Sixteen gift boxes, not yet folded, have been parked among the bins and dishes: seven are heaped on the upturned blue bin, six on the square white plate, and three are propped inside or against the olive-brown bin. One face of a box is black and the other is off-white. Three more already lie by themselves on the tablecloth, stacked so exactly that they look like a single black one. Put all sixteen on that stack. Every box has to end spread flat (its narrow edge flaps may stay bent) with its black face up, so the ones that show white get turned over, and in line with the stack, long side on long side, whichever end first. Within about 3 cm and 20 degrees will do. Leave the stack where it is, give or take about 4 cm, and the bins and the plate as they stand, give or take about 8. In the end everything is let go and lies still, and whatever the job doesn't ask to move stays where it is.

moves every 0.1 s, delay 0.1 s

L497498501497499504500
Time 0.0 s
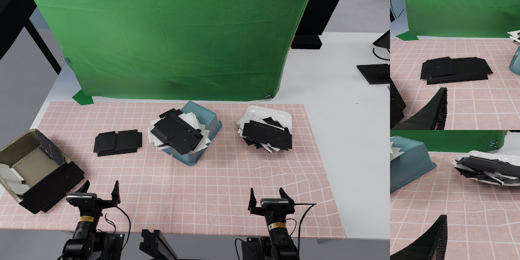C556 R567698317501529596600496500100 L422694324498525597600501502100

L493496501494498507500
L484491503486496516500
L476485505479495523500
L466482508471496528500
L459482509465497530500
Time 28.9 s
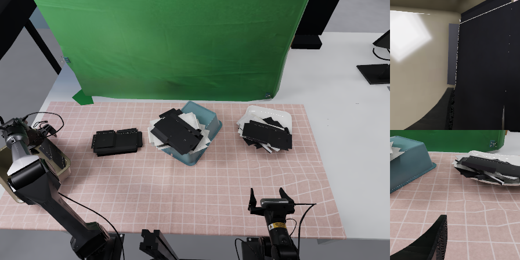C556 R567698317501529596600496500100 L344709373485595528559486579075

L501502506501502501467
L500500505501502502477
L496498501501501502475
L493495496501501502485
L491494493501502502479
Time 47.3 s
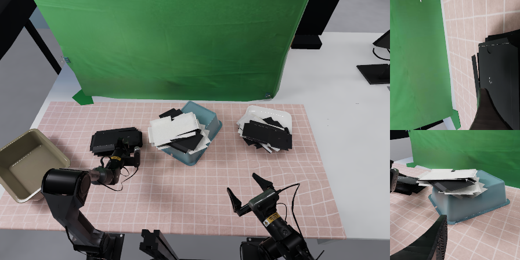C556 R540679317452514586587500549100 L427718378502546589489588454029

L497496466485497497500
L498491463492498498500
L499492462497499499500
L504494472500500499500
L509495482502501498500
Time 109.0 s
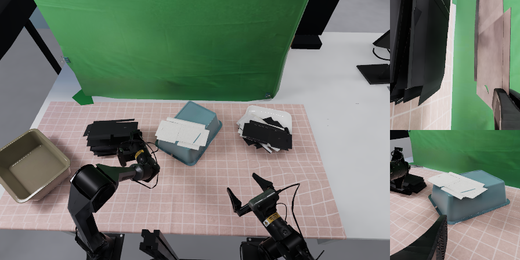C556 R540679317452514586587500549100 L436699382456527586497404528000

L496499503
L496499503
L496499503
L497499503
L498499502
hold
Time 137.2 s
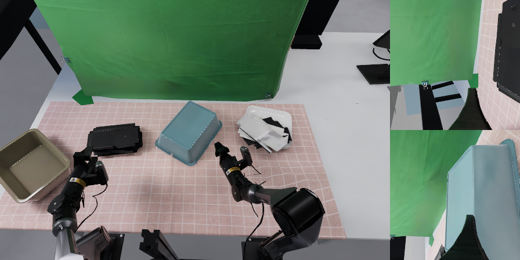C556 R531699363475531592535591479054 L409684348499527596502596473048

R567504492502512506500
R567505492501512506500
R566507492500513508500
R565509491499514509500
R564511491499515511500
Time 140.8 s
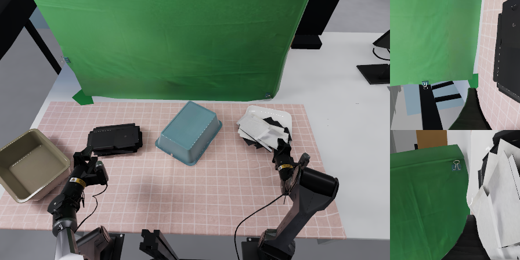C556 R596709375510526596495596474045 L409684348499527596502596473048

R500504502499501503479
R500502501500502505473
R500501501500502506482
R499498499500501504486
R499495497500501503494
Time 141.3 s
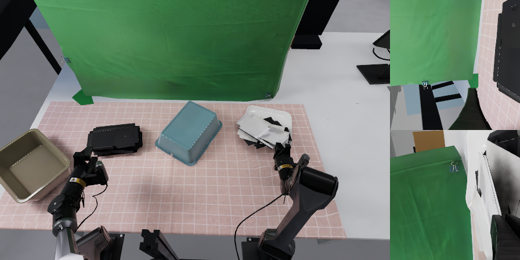C556 R596710375510527596490596474003 L409684348499527596502596473048

R499485492502500500500
R498476486503500498500
R498472482504499496500
R498472481505499496500
R499482487503499497500
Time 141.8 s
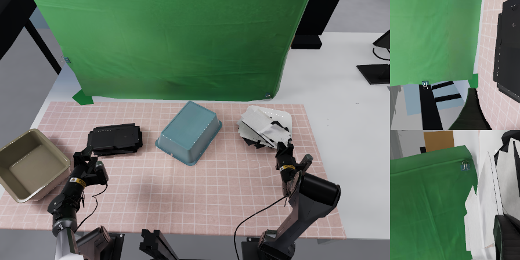C556 R596702371510522597491597479000 L409684348499527596502596473048

R498492493
R498497496
R499499496
R499498497
R499498497
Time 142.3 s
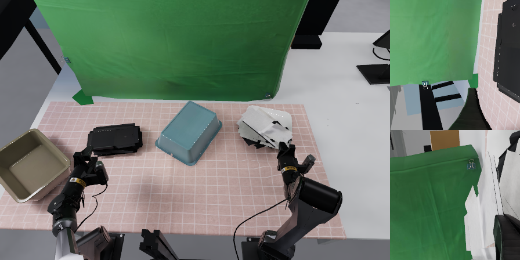C556 R596699369510520597493598480000 L409684348499527596502596473048

R499498498
hold
hold
hold
hold
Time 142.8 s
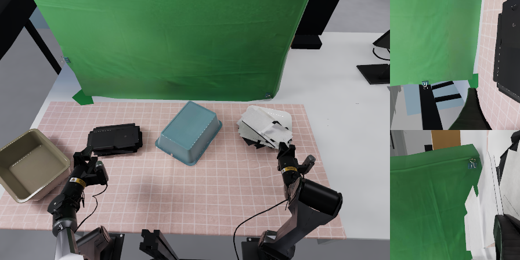C556 R595698369510520597493598481000 L409684348499527596502596473048

R495499497499501498500 L505500499502500494500
R490498494499502497500 L511500499503500489500
R477495488499502492500 L525499498505501474500
R467491484499502489500 L537498498507503461500
R457487478498501487500 L548498497506505449500
R452486475498500486500 L554497497504506442500
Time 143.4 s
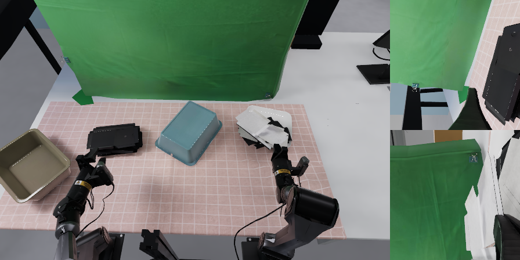C556 R584694364512519597503598480000 L420685347509522597536590477048

R449486473498497489500 L556495496499508439500
R449487472499495491500 L555495496495509438500
R449487472498493496500 L557495496489510438500
R448488472497491499500 L558497496485511439500
R447488471495489503500 L559499496478510441500
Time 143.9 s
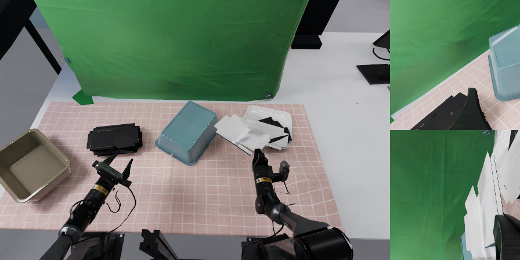C556 R560687353504518598515597482000 L446683344537513592587531461048

R446489471493486506500 L560499496475509442500
R449489474491486508500 L562499497471506444500
R451488478490486510500 L564495499469504445500
R462490483491489508500 L565494500467499447500
R472493488493492506500 L566494500466496448500
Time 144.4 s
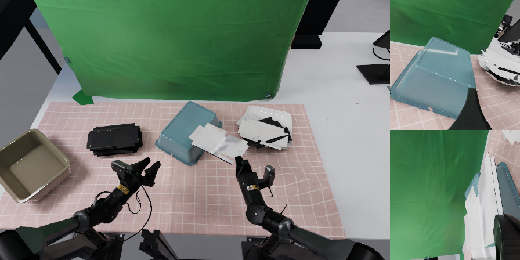C556 R541682343484527595509596474000 L474685340558518580573445460048

R483496494496495503500 L566497500465491450500
R489497497498497501500 L565495500465486451500
R493497499 L560496499467483454500
R494497500 L554498500469481457500
R494496500 L540498501478484467500
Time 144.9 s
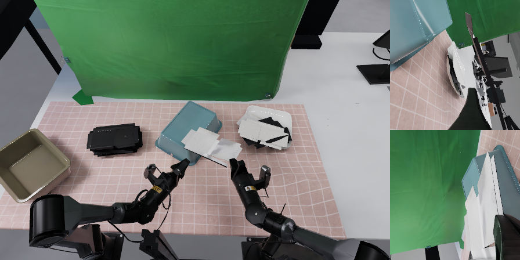C556 R538682341481530594507595471000 L501685338556523580523403512048

R494496500 L528498501485487476500
R495498500 L514497502493492488500
R497499500 L506496502498496494500
L502495503501498498500
L502495503
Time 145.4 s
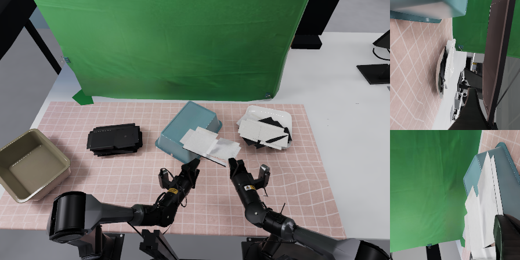C556 R536681341480529593507596472000 L507686338551525582502404528048

L502495502
L502495502
L501496502
L501498501
hold
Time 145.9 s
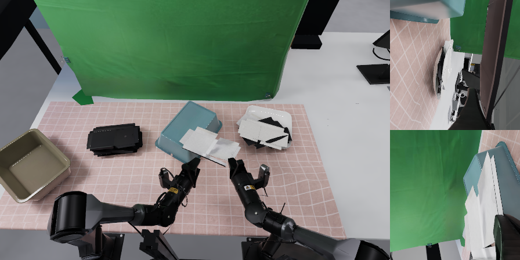C556 R536681341479529593507596471000 L507685339550524583501404527048

hold
hold
hold
L503499505
L506498510502500500500
L510498520
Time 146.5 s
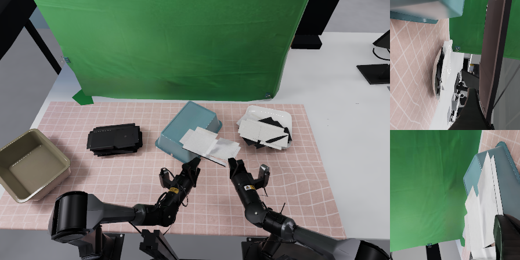C556 R536681341479529593507596471000 L508685339550523583501403526048

L513499528502500499500
L515502530
L516505529
L513506523
L510505518
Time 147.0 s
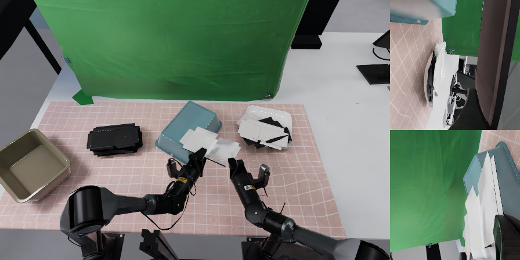C556 R536681341479529593507596471000 L514685350550520584500403523048

L506504510499501500476
L503503505499501500476
L501503502499501500488
L500502502
L499502502
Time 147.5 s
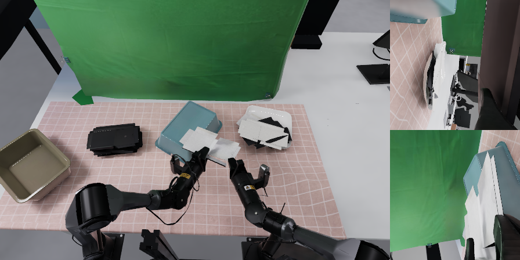C556 R536681341479529593507596471000 L516685352550520584500403523025

L499502502
L500502501498501499475
L500501500499501500475
L500501500499500500489
hold
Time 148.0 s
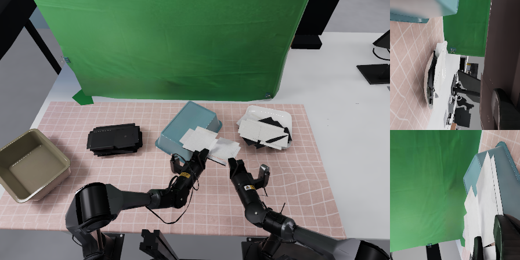C556 R536681341480529593507596471000 L516686353551521584500403524002

hold
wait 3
R500501500500500500540
R500501500500500500540
R500500500500500500528
R500500500500500500509
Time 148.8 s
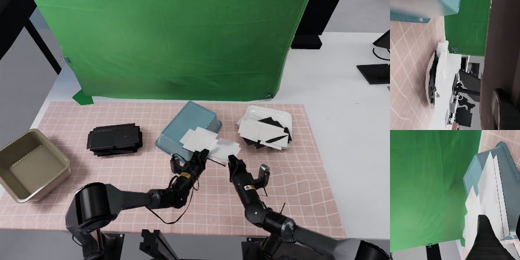C556 R536681341480529593507596471035 L516686353551521583501403525002

hold
L499498500
hold
R502498495
R503497489501501500500
R513499486504503497500 L494496502504500504499
R525501486506506494500 L488493503507501508499
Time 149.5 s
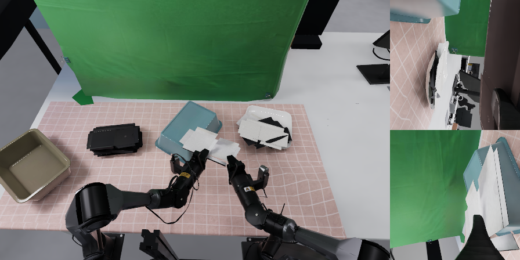C556 R535680339478529593508596472040 L516686353551521583501403525002

R542510497510510487500 L473486507514501519499
R552518507513513482500 L459481510521501528499
R559523518512516480507 L448476512527500538499
R559525523509517480507 L443473513530499543499
R558526526503516486507 L440476514530497547499
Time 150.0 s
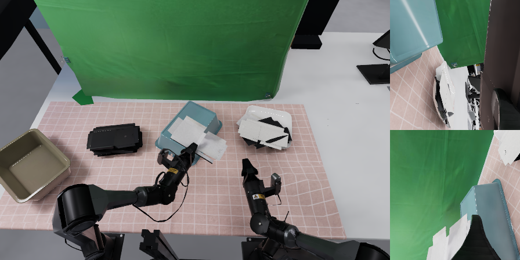C556 R553686340498519598524595482044 L503680357546517587531405502002

R557527526499514491500 L439479514529496549499
R556528525496511500505 L437488514526494552499
R555529525495510507500 L437496514524492554499
R553529525496506514505 L436504514520491556499
R553526528498504518500 L436508514517489557499
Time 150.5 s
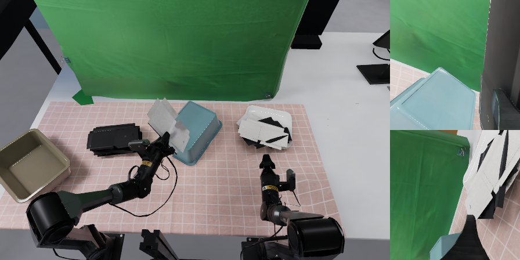C556 R580702352520528594523592468054 L474674365529508595588459477002

R549523527499501521505 L436509514514489557499
R545521525500498521500 L436510514512488558499
R533515518501497517500 L438515513508489558499
R523510512502497512500 L440519512504489559499
R512503506502498507500 L444529512498491559499
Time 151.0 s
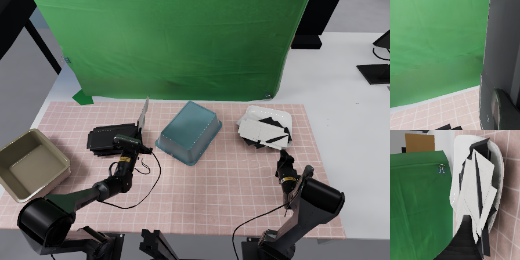C556 R598711361512535593498594465058 L446680373507506600591540492002

R506498503502499503500 L446537512494492559499
R503496502 L448543512490495558499
R503497501 L449546511488496556499
R503497500 L453543510487498551499
R503497500 L457540509487500546499
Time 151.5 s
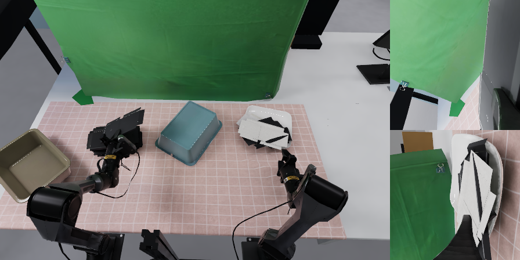C556 R599712361510535593496594466058 L424694379491514599541591491002

R502497500 L468529507490501534499
R502498500 L479519506493502524499
R501498500 L490509504497501513499
L496504503499501505499
L500501502
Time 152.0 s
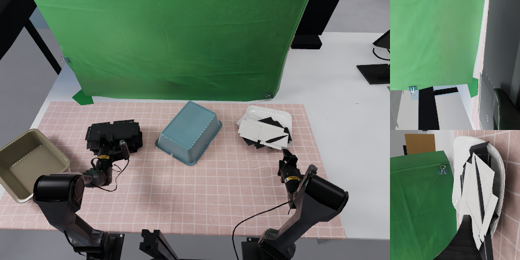C556 R599711361510533594496594467058 L412704381485521597501598479002

hold
hold
hold
hold
hold
hold
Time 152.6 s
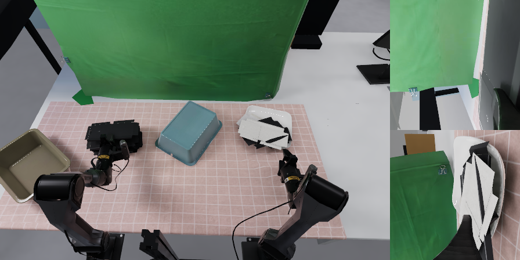C556 R599711361510533594496594467058 L412704381486521597501598479002

hold
hold
hold
hold
R503502508 L499503500
R506504515 L498506500499499501499
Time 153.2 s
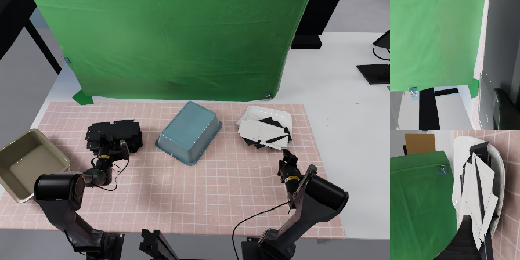C556 R600711362510533594496594467058 L412705381486521597501598479002

R508506524 L497511500
R509509529 L496515500497499501499
R507509527 L496514500497499501499
R505507524 L496512499498498501499
R503506520 L498506500498499501529
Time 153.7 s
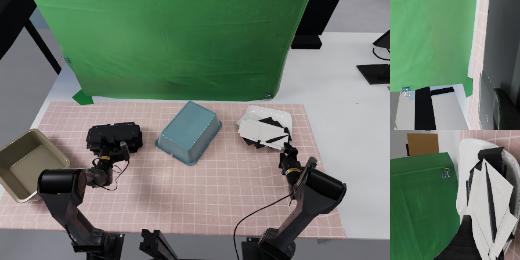C556 R603712372510532594497595469058 L411710381485523596501597477002

R502506518 L499502500498499501529
R502506517 L499499498492499500519
R502506517 L500498497484499498500
R502505515 L501497489481499496500
R501505512 L503499481480498496500
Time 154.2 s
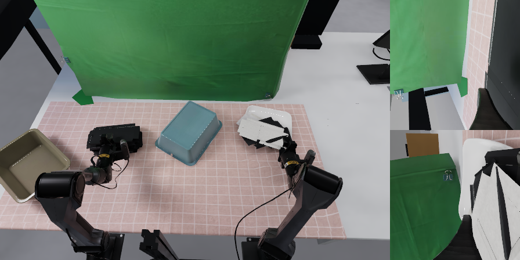C556 R604712380510532594497595468058 L411708381485534593502594466029

R501505507499501501500 L504498470485499497500
R500505504 L506495464489499498500
R500505502499501501482 L508494466494500498500
R500504501501500501482 L508497468496500499500
R500503501502500502472 L506498476499502498500
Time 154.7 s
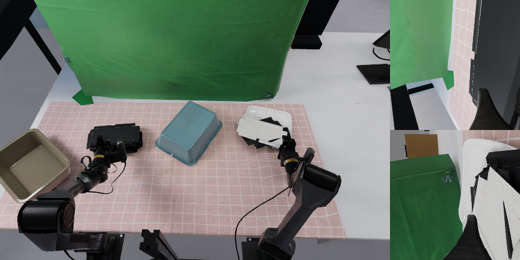C556 R604713381510532594496595468042 L412704370483544588505590457029

R500501501503501502480 L504498481500503499500
R500499501503501502475 L502493480504505498506
R500499500504501503483 L500487477507506497506
R500497498503501502488 L500481473509508496508
R499495495 L500476471511509496505
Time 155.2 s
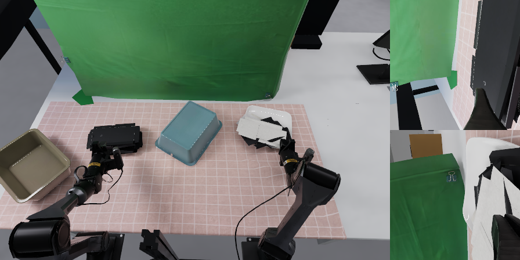C556 R604712382509528596494596473000 L411699362489537592507593464037

R500487489502501501500 L501475470510509497507
R500477484504501500500 L502475470507508498505
R500472482505500498500 L502478472504507500507
R499472482506499498500 L501481474501505502505
R498482488504499498500 L502488479499504503500
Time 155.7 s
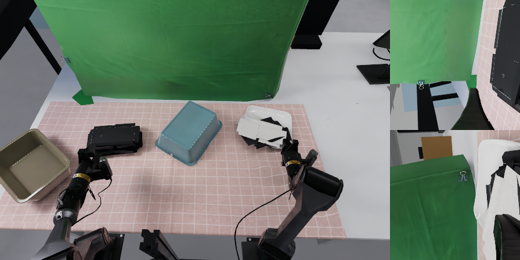C556 R604705378511523597494597477000 L409687353498525597505597475047

R498491493 L501492485498502503500
R498498496 L500494492
R499500496 L500496497
R499500497 L499497499
R499500497 L499497499
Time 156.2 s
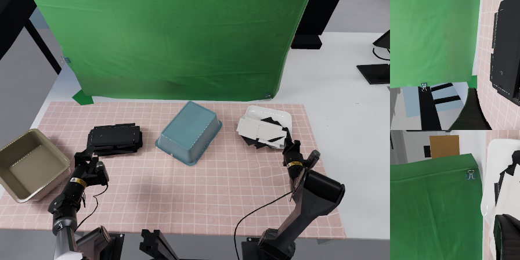C556 R604702376510520597495598480000 L410685349500527596502596473048

R499499498 L499498499
L499498499
hold
hold
hold
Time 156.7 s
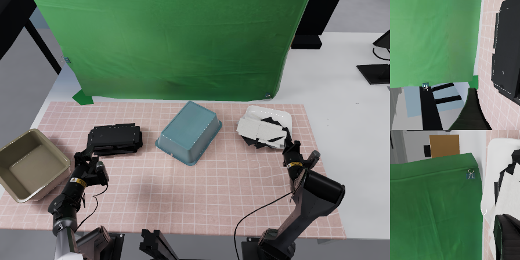C556 R603701375510520597495598480000 L410684348500526597501597474048

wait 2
R501505495497498500515
R501510491496496499515
R502519484492493500540
R503527479489490500531
R502527480489491501532
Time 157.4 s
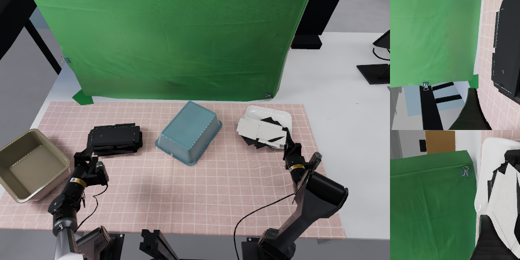C556 R604704371504525597499597475042 L409684348500526596501596474048

R501527482490492501518
R500519490493495501508
R500513495495498502500
R500509498497500502500
R501507499497501502500
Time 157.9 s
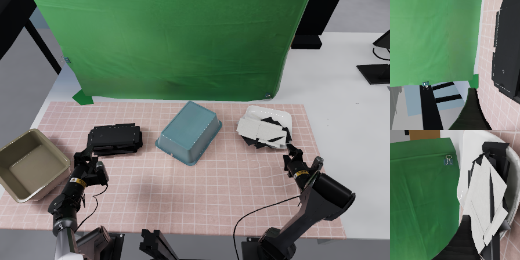C556 R604709367496531595501595469059 L409684348500526597501597474048

R502507499497501502500
R502507499498501502500
R502506500
R501504500
hold
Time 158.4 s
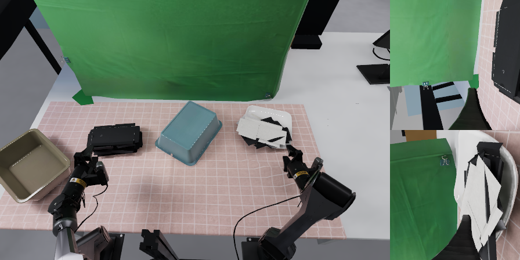C556 R604711367496533594499594467059 L409684348500526597501597474048

hold
hold
R502501508500502499500
R504503516500504499500
R507504527500507499500
R508505534500509498500
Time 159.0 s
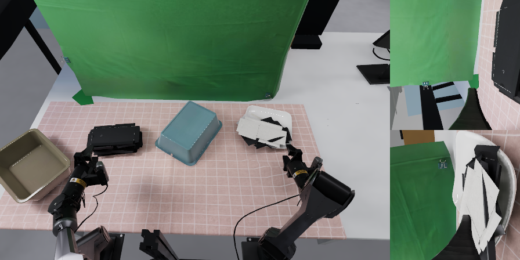C556 R605712369499534594498594466059 L409684348500526597501597474048

R507503534501507498500
R505502530501505499500
R503499525
R501498522
R500498520
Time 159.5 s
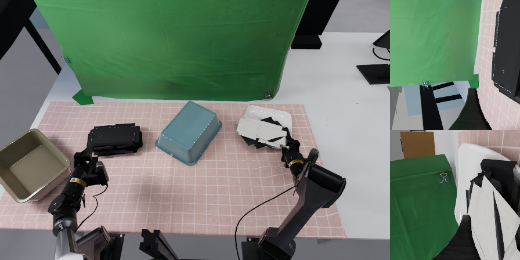C556 R608714381507534594497594466059 L409684348500526597501597474048

R500498520
R500498515
R499497511
R499497507
R498498505
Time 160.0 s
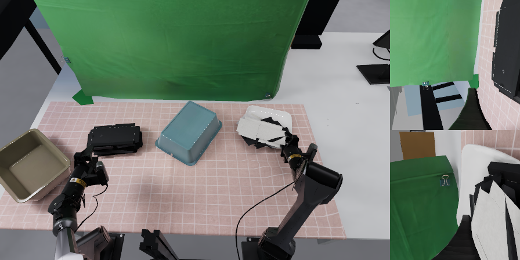C556 R608715386507534594498594466059 L409684348500526597501597474048

R498499504503500501478
R499499503504500501478
R498498503506500501469
R498496503507500502479
R497495502507501502478
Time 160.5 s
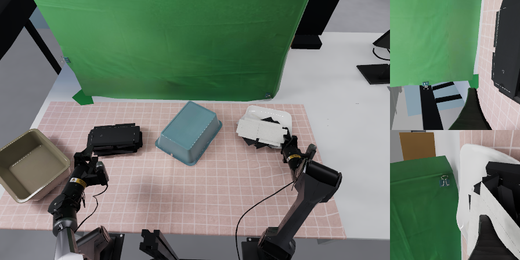C556 R608716387506533594496594468024 L409684348500526597501597474048

R497495501507501502487
R498492498506500501490
R497489496504500501500
R497479491505500499500
R498468486507500498500
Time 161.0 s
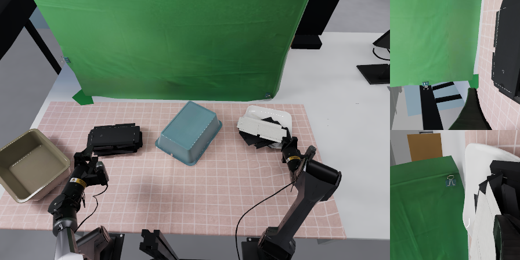C556 R608715386507528596493596472001 L409684348500526597501597474048

R498462485508499497500
R498462486509499497500
R497474492507498498500
R497484496505499499500
R497490498503499500500
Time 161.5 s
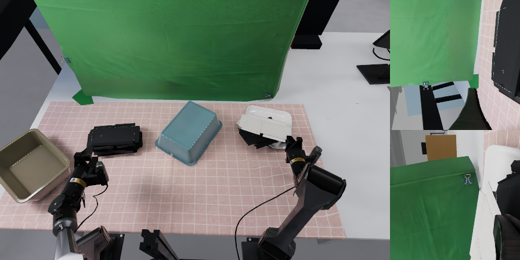C556 R608705381508521597496598479001 L409684348500526597501597474048

R497492499
R497492499
R497492499
R498493499
R498495500
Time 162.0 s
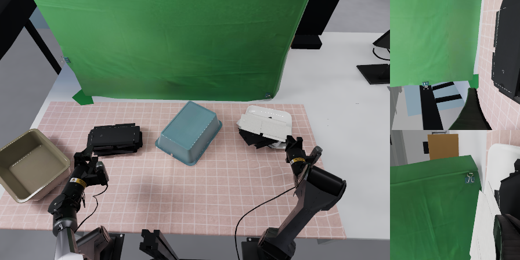C556 R608703381508520598496598480001 L409684348500526597501597474048

R499498500
hold
hold
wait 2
R494497499500501499500 L505500500501500494500
R488494497500501498500 L510500501503500489500
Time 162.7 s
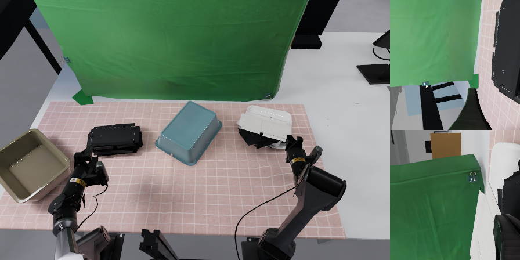C556 R607703381507519598496598481000 L409684348500526597502597474048

R472487494501503495500 L523499502505501474500
R460481492501504493500 L535498502507502462500
R450478489501504492500 L547497503506504449500
R446476486501504491500 L553495503505506442500
R443479485501503493500 L556494504500507438500
